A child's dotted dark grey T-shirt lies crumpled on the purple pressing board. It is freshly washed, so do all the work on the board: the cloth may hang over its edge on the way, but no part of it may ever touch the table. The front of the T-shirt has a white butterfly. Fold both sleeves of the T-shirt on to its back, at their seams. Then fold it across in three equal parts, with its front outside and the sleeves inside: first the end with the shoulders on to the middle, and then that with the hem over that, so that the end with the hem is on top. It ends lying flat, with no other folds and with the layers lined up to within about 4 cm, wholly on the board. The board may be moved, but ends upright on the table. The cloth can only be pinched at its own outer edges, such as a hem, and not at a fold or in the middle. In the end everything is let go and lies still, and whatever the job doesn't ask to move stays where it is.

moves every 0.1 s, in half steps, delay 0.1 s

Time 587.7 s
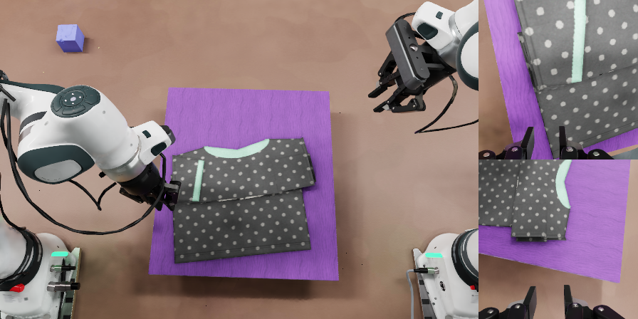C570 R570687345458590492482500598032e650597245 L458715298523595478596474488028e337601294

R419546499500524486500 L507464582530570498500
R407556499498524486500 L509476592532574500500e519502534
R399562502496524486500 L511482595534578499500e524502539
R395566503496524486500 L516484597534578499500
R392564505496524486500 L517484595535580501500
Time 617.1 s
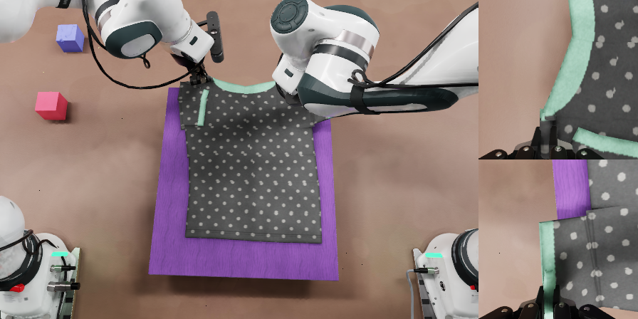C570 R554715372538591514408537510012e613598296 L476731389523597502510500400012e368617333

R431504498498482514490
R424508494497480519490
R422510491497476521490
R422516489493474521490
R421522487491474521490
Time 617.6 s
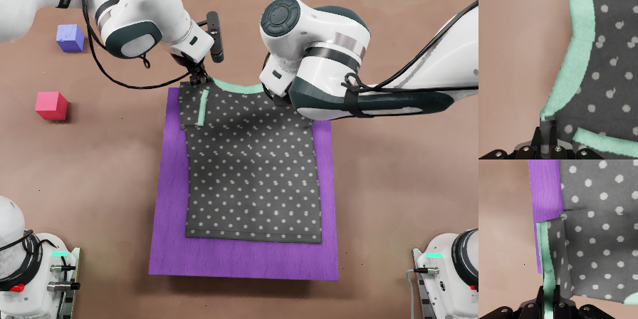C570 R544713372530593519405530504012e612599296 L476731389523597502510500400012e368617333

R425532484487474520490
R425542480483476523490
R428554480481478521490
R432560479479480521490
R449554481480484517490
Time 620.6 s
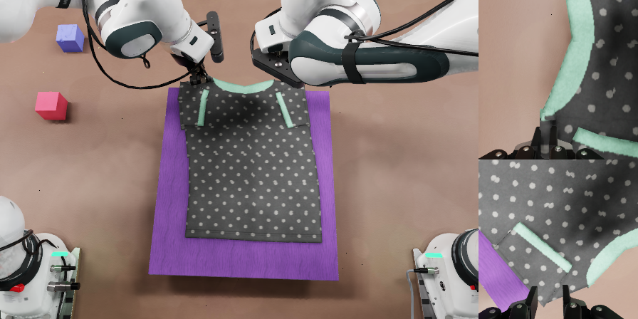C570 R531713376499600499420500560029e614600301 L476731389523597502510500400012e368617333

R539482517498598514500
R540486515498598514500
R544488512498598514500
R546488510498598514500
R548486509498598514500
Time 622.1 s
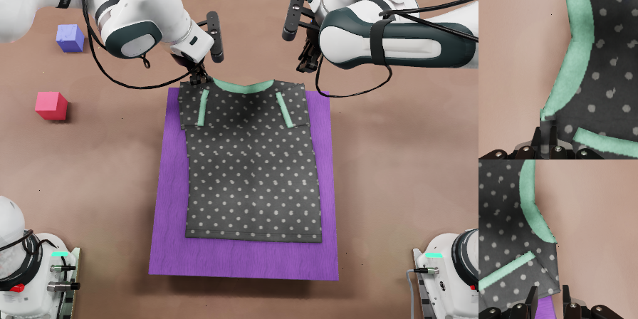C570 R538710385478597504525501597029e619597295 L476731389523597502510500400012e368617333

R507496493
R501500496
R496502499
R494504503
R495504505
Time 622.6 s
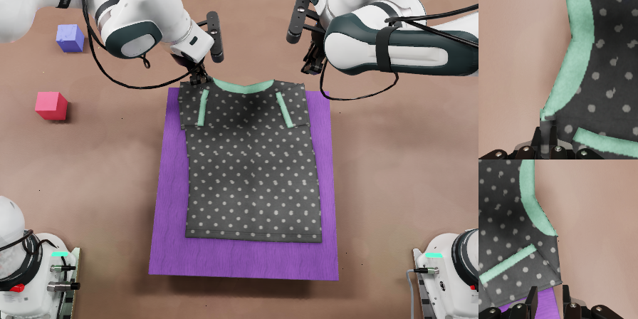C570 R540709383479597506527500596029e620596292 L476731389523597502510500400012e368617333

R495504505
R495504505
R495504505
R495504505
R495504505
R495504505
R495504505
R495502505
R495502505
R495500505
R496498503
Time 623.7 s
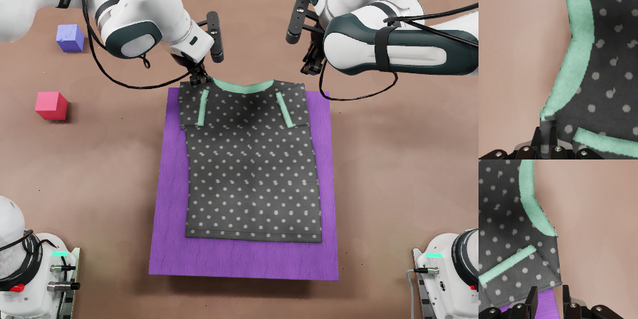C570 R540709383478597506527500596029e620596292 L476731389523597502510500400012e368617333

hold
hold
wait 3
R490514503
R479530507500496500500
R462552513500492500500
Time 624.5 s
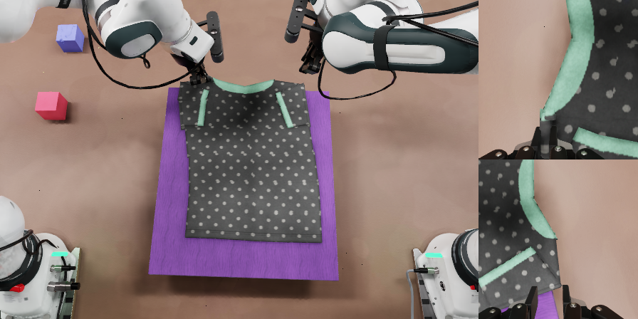C570 R539709384478597506526500596029e619597294 L476731389523597502510500400012e368617333

R448570521500490500500
R453564523502490498500
R453564527502492498500
R457556526502494498500
R463546523502496500500
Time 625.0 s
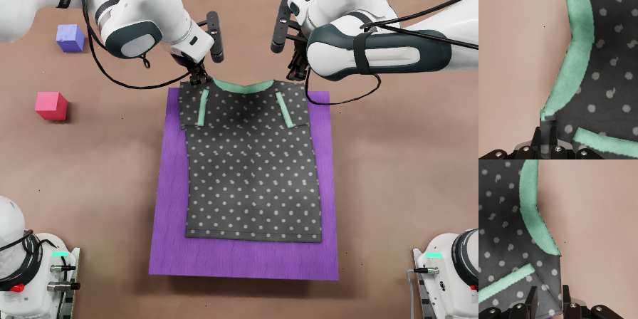C570 R532720385478597504521501598029e615601303 L476731389523597502510500400012e368617333

R473540520
R482534517
R492522513
R497520510
R501518510
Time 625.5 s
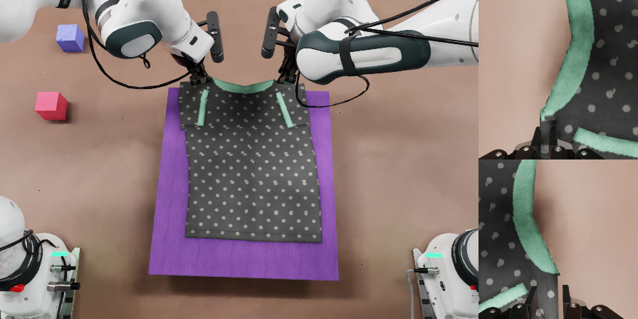C570 R527727387477597502518502598029e612605310 L476731389523597502510500400012e368617333

R501518510
R503514508
R503516508
R503516508
R503520508
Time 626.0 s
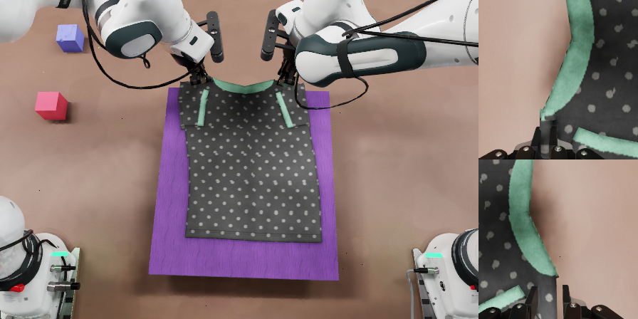C570 R527730387477597502518502598029e612606311 L476731389523597502510500400012e368617333

R503516506
R503512506
R503506506
R503502506
R503500506
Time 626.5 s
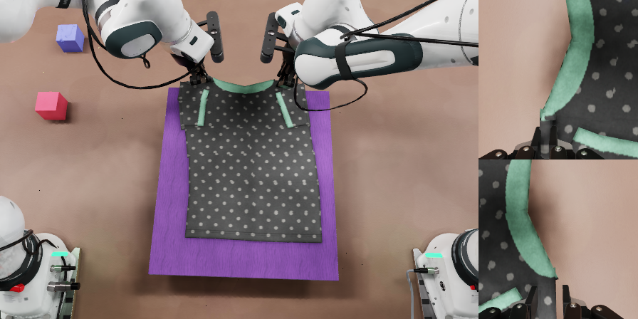C570 R527732387477597502518502598029e611607312 L476731389523597502510500400012e368617333

R503500506
R503500506
R502500502502500498471
R502500502502500498471
R502500500500500500473
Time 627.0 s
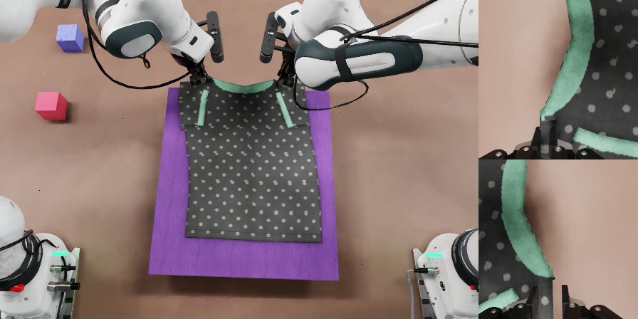C570 R527732388478597504519500598019e611607312 L476731389523597502510500400012e368617333

R502500500500500500489
R502500500500500500489
R502500500500500500489
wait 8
R501478494503498504490 L501480494504500499490
R502454488507498505490 L503458490508500497490
R505420475511498509490 L503424477514500496490
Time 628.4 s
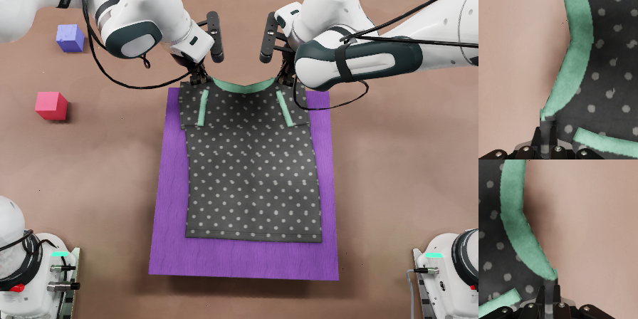C570 R527732389478597505519499598011e611606311 L477731389523597502510500400012e367617332

R510388458516496510490 L498396468518500496490
R515370437518494512490 L489382451522500497490
R521364422520492511490 L479382438524498501490
R529376405519490509490 L471398421527498502490
R534390396521490507490 L465416412527498506490
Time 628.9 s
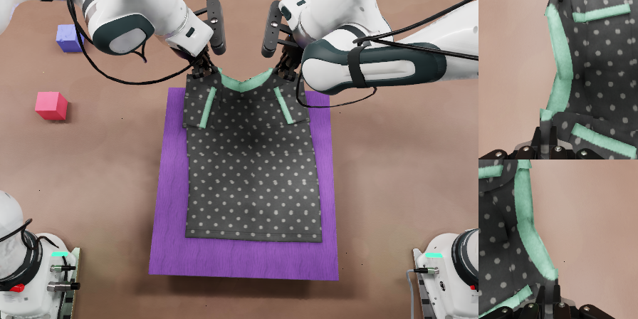C570 R524715384471595514518491598011e615600299 L482710383532594508507506400012e362609323

R536410386521490507490 L464442402525498509490
R536424380521490505490 L467460398525498509490
R535442372521488505490 L475480392523498507490
R532452368523488503490 L481490394523498505490
R530468369522488501490 L485502395523500503490
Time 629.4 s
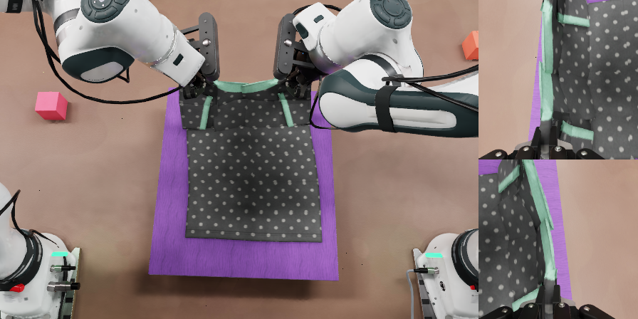C570 R526700366465591522512481597011e622593274 L480695363532593520504520402012e356599304

R530480371520488501490 L489508394520502501490
R531496374520488499490 L491518394518504499490
R530506381520490499490 L491522392518504497490
R529520387520492499490 L489534394518504497490
R525530391520494499490 L488544397516504498490
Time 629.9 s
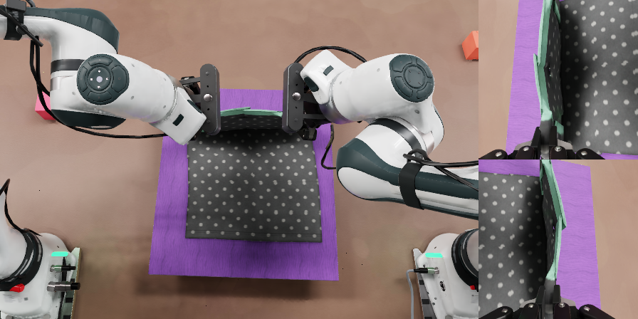C570 R527698343463588530503469595011e630593254 L480696343530590531500532405012e353596296

R524546400520494497490 L487560405516504500490
R524556410520494495490 L488572415516504500490
R524566426519496493490 L490582429516502500490
R522572440519496493490 L494592442516502502490
R523572460519498491490 L496600458517500506490
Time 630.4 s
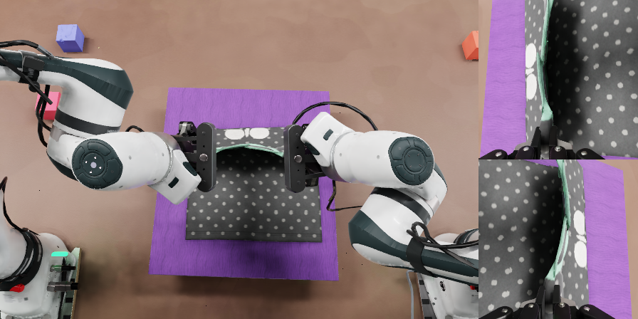C570 R528709324463586536496460592011e631596244 L479705324532587538497541409012e354595292

R521574477519500491490 L500606470517500506490
R519566489517500492490 L503598479515500506490
R514560496515500492490 L504590483511500507490
R512540502509500495490 L503566494507500505490
R509522507506502497490 L506542499
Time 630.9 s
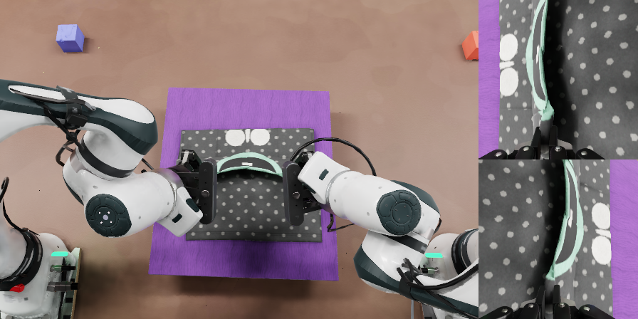C570 R529722317466583543492452587011e623599239 L478719318530584545495549413012e366592287

R509510509504502497518 L509522507504500499517
R511506509502502498518 L507518505502498500517
R511506507502502498518 L505518505502498500517
R511506507502502498507 L505518505502498500508
R509506507 L505518505
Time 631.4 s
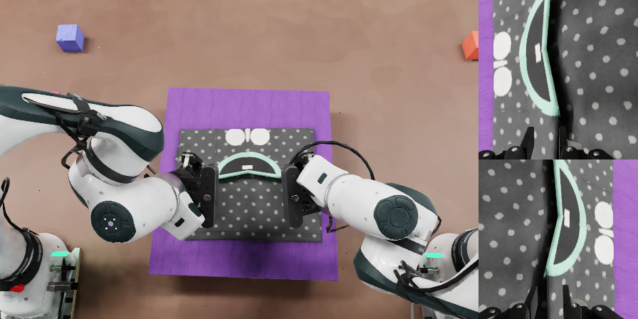C570 R529723317466583544492450586029e621599238 L478721317530584546494550413029e370592286

R507504505 L505514505
R505500503 L505506505
L505500505
L505496503
L502494500
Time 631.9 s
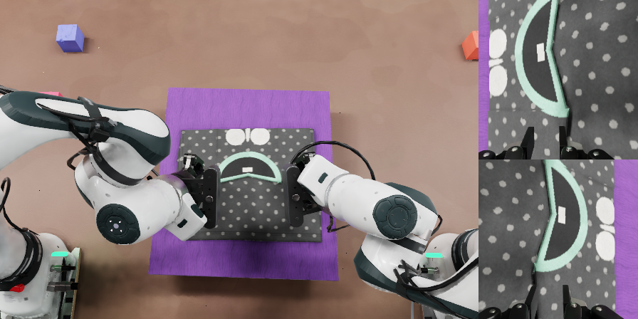C570 R530724318467583545492450587029e620599238 L479724318529583547495550414028e374592285

L500494498
R499476496 L497474492
R501454492 L498454486
R505444479498500498500 L492444475494498501500
R512442468495502495500 L485438466490498503500
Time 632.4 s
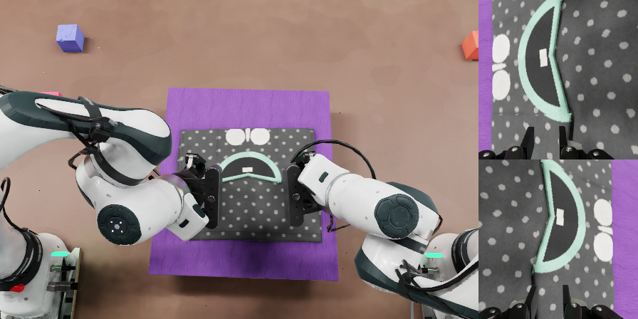C570 R530722317467583544493451587029e623600237 L480722318530583547495551414028e373592285

R515442462493500493500 L478440457487498506500
R516444459491502493500 L471444450485500508500e406516550
R531444431476504485500e606528453 L457448413470496514500e402524564
R543444401459506480500e614530462 L445452381455492523500
R551440374448506473500 L437454353441490526500
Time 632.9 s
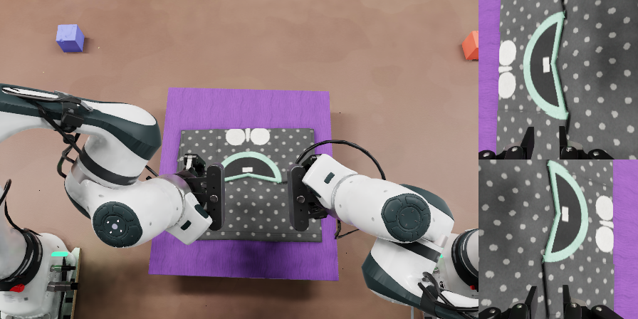C570 R534715310473588539494458590029e637601232 L480713311526587542499544410028e363593288

R552436355442506474500 L435452341435492527500
R549442360442504476500 L436458349439494527500
R544452367445504480500 L440464359443496524500
R530466395454502486500 L446476388454500521500e476530570
R517476417462500491500 L453484412462502517500e484526561
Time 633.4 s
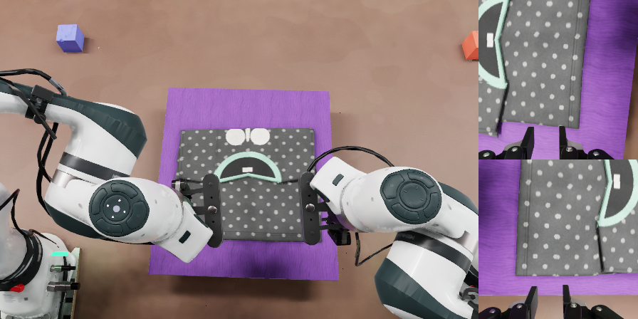C570 R545705290492599514497486599029e653606228 L473704288512598515506514401028e355596297

R506484441473498496500 L461492437472506514500
R498490454480498499500 L465496452478506513500
R494492458482496501500 L466496462483508510500
R492492461484496500500 L467498466485508510500
R491492463484496500500 L469498466485510510500
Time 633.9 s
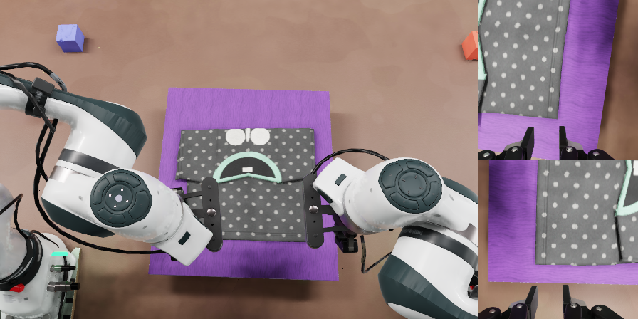C570 R548704286495600507498493600029e654606229 L472703283510599507508506400028e354598301

R491490463484496502500 L469498466485510510500
R490492469486496502500 L474496471487508508500
R493494481490494501500 L483496480490506503500
R497498490494494501500 L490496489494504501500
L495500497
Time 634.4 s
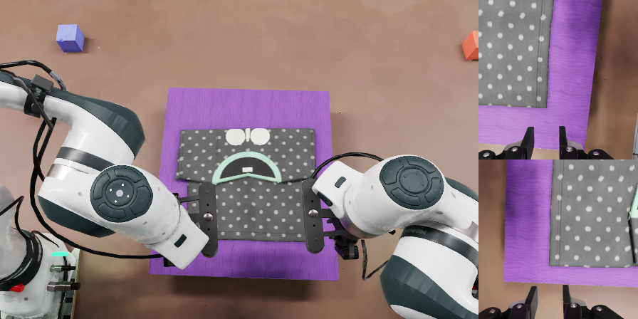C570 R547702281494600501497499600029e655605230 L469703279506600501505500400028e353599304

R498504500 L496504499
R498506502 L498508500
R498506502 L498508498
R498506502 L498508500
R498506502 L500504500
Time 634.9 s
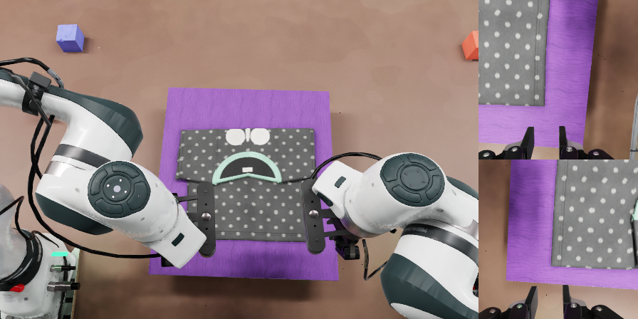C570 R547702281494600500495500600029e655605230 L468702278505600499504499400028e352600305

R498504502 L502502502
L504502501
R499500504 L504500501
R497498505 L504500501
R497498505 L504500501
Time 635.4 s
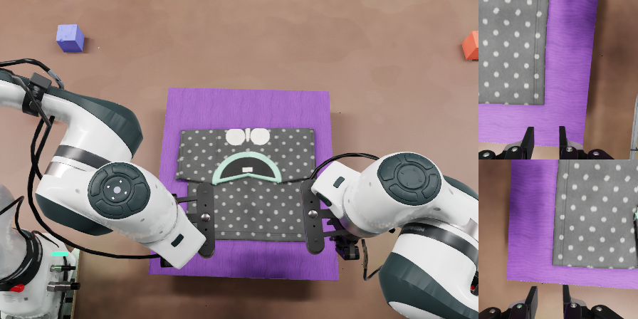C570 R547703281495600499495501600029e654605231 L467703278505600499503499400028e352600305

R497498505 L504502501
R499498504
hold
hold
L501502504
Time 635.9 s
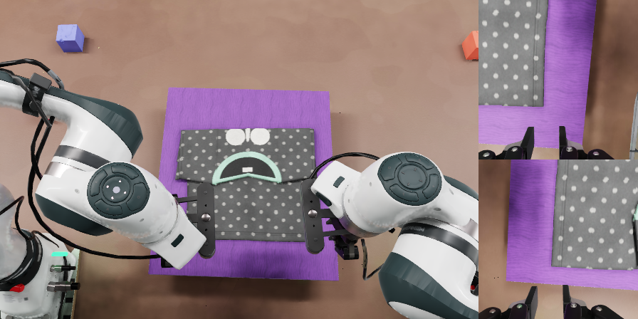C570 R547703281494600499495501600029e654605231 L468703278506600499503499400028e353599305

R494520501502502500500 L507520507
R486540500502504500500 L514540510502500502500
R480568499502508498500 L520566515502502502500
R475594495499510496500 L527586522504504501500
R481590495497512496500 L525582523505506503500
R481592493497512496500 L527582520505508503500
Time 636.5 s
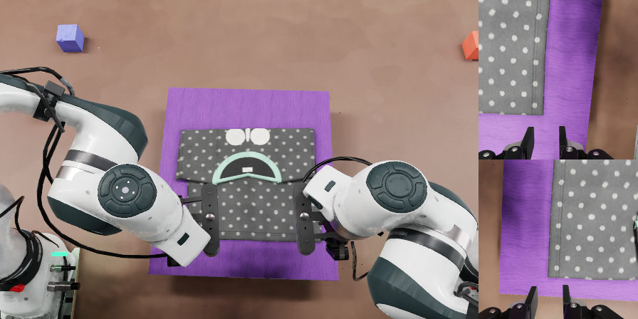C570 R543710282494600501497499600029e649602233 L470711279507600498504498400028e357598302

R481584493498512498500 L529574516505510503500
R483576492498512498500 L528566512504510501500
R489568491498510498500 L521560509503508504500
R493560493500508498500 L517552504503506504500
R499544492500506498500 L512536502500506502500
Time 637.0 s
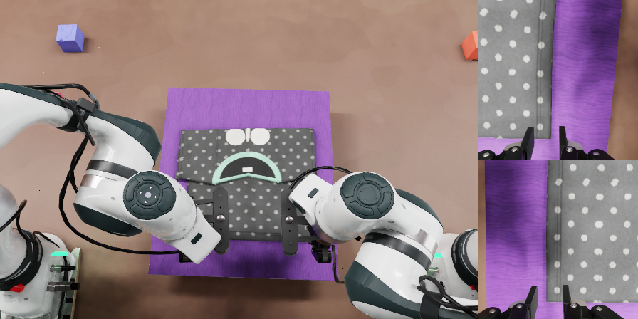C570 R539723281494600500500500600029e638597240 L473723282507600500502499400028e368594297

R503538494500506498500 L510530501e538496487
R505532495 L508526499
R505530495 L506526497
R508526497 L503520495
R510526497 L503522495
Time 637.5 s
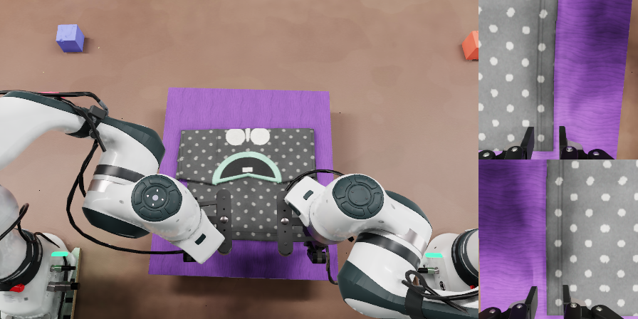C570 R538728281494600498501502600029e632596245 L475728283507600500501500400028e374594294

R512528496504504497500 L503522495
R512530496504504497500 L503526495
R512528496504504497500 L504524497
R512524498 L502520498
R512518498 L502514498
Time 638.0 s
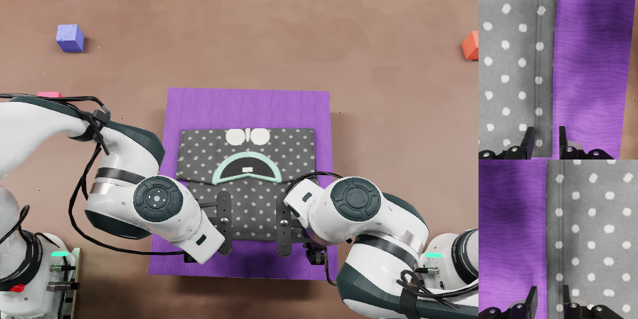C570 R538731281494600498502502600029e630595246 L475730282507600499501499400028e376593292

R512514498 L503510495
R512512498506504497500 L503506495
R510510501506504497500 L503506495
R510510501 L502506498
R508506503504500499471 L502504500502502502471
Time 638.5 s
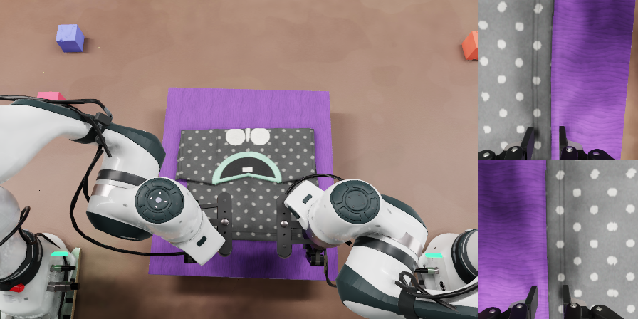C570 R538732280494600499503502600029e629595247 L475732282506600499500499400028e377593292

R507502505502500500471 L502502502502500502471
R503500506502500500473 L504498501502500502473
R501498504502498500489 L505498503502500500488
R500498502500500500488 L505496503502500500488
R500498502500500500488 L505496503500500500488
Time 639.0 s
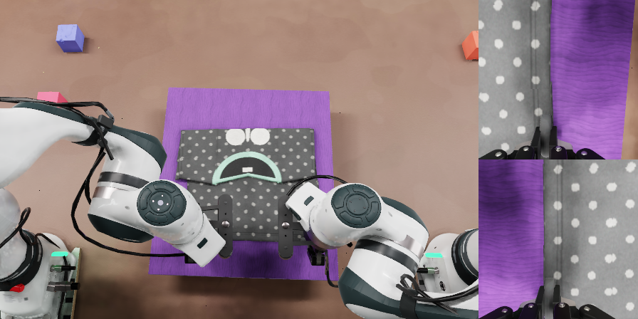C570 R539733280495600500503500600012e629595247 L475732282506600500499500400012e378593291

L502496502
hold
hold
hold
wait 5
R500476502496498501490 L499476504496500501490
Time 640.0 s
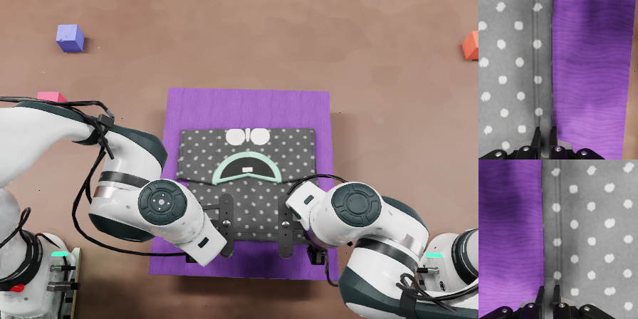C570 R539733281495600500504500600012e630595247 L475732282506600500499500400012e378593291

R501452506492498499490 L499452508492500501490
R500416514486498500490 L500416516486500500490
R499384520484496500490 L501386520480500499490
R497366533482496503490 L499368533473500496490
R497362539480496503490 L496360541469500494490
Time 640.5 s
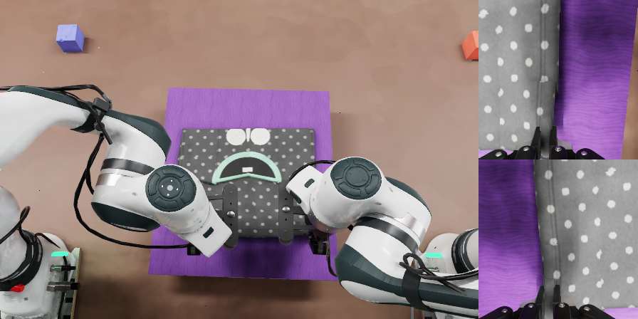C570 R539724285496600493505507600012e633595246 L476724286502600498499498400012e374594295

R499372553480494503490 L494368557469500492490
R501384564480494503490 L493380568469500494490
R500404583480494501490 L493398582471500494490e428546575
R499416593478494501490 L495414594473500496490e449542566
R496436602476494501490 L496434604475500495490
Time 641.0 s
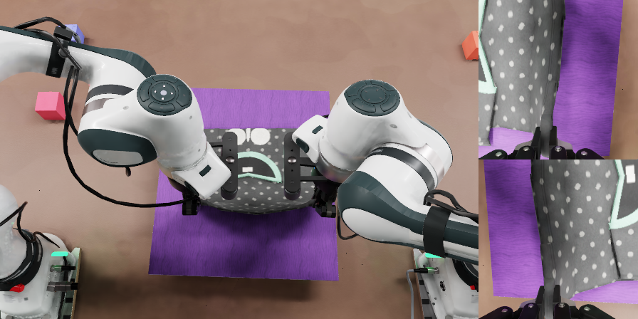C570 R540703298495598483506518598012e636595246 L476703299502598482499482402012e360600308

R491452606472492500490 L499446605475500497490
R485474609472492500490 L501464605475500497490
R481488610470492500490 L502476603478500499490
R477504608470492500490 L504492602478502499490
R479514606470492500490 L504504600478502499490
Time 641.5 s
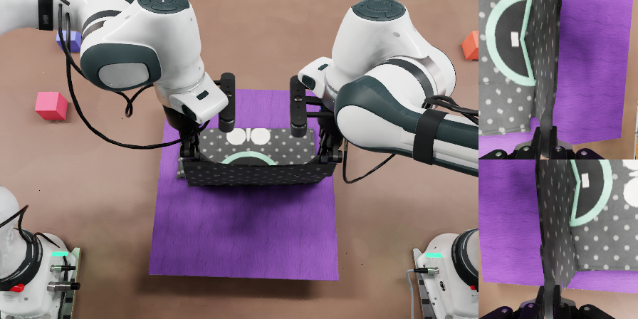C570 R543695319494596473506528596012e630593259 L476695321503595469499469405012e359604316

R478526602472492502490 L504520598478500499490
R478534600472490502490 L501532595478500499490
R479548594472490502490 L502550587476500499490
R480556590472492504490 L501562579474500500490
R479566578474492504490 L503576566473500498490
